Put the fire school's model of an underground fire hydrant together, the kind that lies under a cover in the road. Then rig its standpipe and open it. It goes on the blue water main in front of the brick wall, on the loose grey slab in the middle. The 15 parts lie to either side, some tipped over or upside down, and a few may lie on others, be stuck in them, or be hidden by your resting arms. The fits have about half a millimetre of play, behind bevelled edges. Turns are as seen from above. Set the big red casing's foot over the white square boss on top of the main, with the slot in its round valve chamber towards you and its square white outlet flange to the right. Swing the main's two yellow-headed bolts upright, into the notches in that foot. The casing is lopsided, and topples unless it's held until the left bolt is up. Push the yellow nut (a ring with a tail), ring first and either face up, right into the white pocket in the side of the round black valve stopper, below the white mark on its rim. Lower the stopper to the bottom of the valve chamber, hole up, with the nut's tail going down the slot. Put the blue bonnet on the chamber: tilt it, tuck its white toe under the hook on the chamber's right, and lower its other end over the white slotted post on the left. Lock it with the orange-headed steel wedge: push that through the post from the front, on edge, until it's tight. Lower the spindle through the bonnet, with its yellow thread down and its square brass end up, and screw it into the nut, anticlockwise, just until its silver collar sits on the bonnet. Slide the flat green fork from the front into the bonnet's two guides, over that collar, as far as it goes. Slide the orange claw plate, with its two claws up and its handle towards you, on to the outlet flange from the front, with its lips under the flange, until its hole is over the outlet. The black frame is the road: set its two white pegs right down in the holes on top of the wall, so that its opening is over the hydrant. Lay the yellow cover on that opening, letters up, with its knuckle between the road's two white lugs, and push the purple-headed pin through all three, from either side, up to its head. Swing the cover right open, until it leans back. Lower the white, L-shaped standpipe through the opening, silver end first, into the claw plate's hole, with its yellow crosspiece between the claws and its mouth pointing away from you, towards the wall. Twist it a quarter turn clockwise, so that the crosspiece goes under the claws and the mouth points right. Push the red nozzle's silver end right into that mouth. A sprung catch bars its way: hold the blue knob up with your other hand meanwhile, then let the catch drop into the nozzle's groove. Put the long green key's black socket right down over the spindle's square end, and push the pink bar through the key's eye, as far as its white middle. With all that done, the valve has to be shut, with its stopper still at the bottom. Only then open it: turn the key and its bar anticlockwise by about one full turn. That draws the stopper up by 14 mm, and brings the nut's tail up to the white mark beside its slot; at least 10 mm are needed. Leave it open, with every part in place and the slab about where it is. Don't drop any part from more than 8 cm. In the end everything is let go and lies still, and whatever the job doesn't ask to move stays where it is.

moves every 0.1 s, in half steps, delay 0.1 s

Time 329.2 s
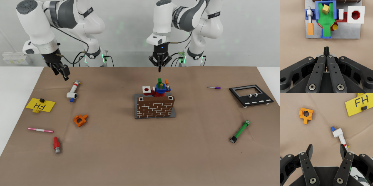C552 R407654396496600497413498550066e411572518 L534665423501596471400499494000e615574524

R545550502489398531472 L704524535501460520500
R541544506492396532474 L707546523501452524500
R539540507495396535489 L698554514501448527500
R536538507497398538500 L687558508500444528540
R537538504498398540500 L677558505500440528540
